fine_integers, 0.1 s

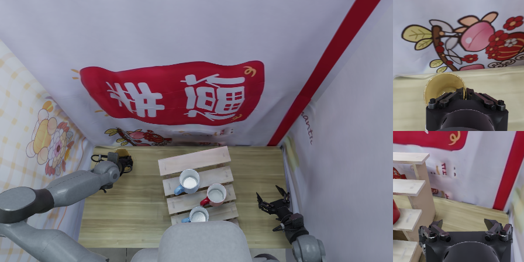R 302 -329 215, 79 22 -57, 27 -96 1, 89. L 528 285 87, 55 -10 -83, -17 -99 1, 8. Camera 62 -28 1397, 41 -2 -91, -5 -100 -1
30220,-32912,21467,-26604,-3825,-13891,8940,52821,28473,8748,29403,-2487,9045,759

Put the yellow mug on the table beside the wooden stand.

30220,-32911,21467,-26604,-3825,-13891,8940,52645,28399,8355,29401,-2485,9037,3642
